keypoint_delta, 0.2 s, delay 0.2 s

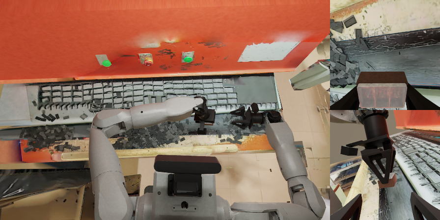R 359 1151 424, -100 0 3, 2 27 96, 61. L 231 1192 418, 35 94 -6, -92 35 17, 54. Camera 1351, 0 93 38, 100 0 0

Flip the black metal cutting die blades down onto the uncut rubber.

R501498500499499497501501506 L446518505635439475545443500
